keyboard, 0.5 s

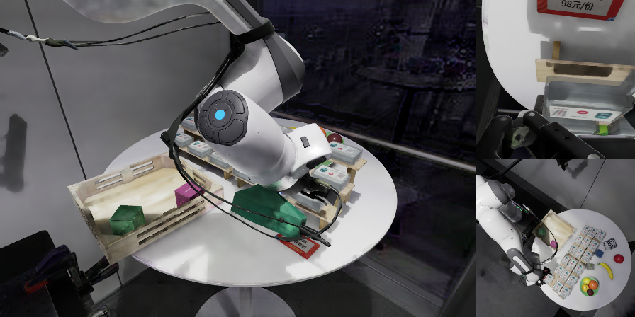R 149 354 471, 49 72 49, -75 6 66, 76. Camera 453, -1 49 87, 100 1 0

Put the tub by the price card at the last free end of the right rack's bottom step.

> d10 f17 w11 x40
